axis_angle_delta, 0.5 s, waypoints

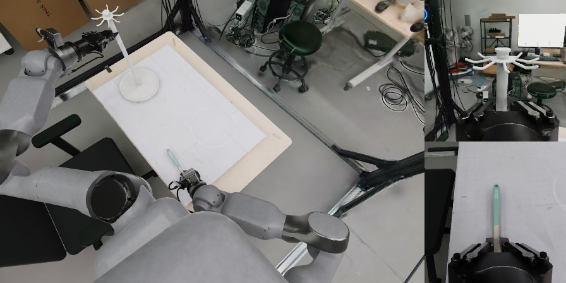R 171 296 17, 5 65 -76, 100 -9 -2, 10. L 298 818 346, 94 22 -26, 23 -97 0, 19. Camera 97 13 997, 26 29 -92, 75 -66 0

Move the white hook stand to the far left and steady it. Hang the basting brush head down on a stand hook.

right position: 3.9 -0.9 4.4; rotation: 0.97 0.11 0.20 16.0; gripper: 0.0
left position: 0.6 -4.1 1.8; rotation: 0.03 -0.04 -1.00 3.1; gripper: 0.0
